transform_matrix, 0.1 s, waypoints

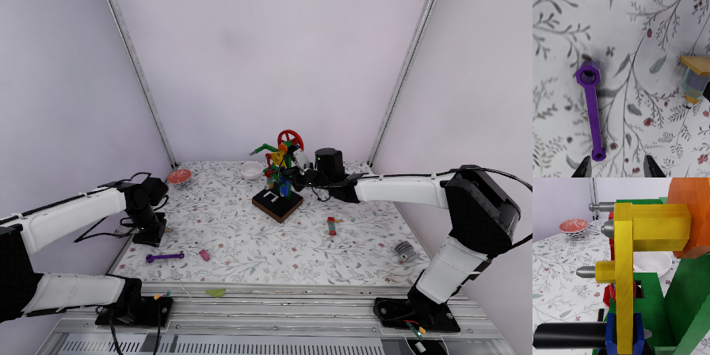R 381 -51 228, 64 70 -31, 74 -67 0, 18. L 190 394 90, 9 12 -99, 99 9 10, 36. Camera -176 4 666, 77 2 -64, 1 -100 -2
right matrix: 0.211 0.741 0.638 0.381 0.233 -0.672 0.703 -0.051 0.949 0.000 -0.314 0.228; gripper: 0.018
left matrix: -0.102 0.991 0.092 0.190 0.988 0.090 0.123 0.394 0.113 0.103 -0.988 0.090; gripper: 0.036

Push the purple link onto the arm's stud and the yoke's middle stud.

right matrix: 0.215 0.741 0.636 0.380 0.234 -0.672 0.703 -0.052 0.948 -0.002 -0.318 0.228; gripper: 0.015
left matrix: -0.122 0.992 0.001 0.169 0.986 0.121 0.112 0.401 0.111 0.015 -0.994 0.088; gripper: 0.035
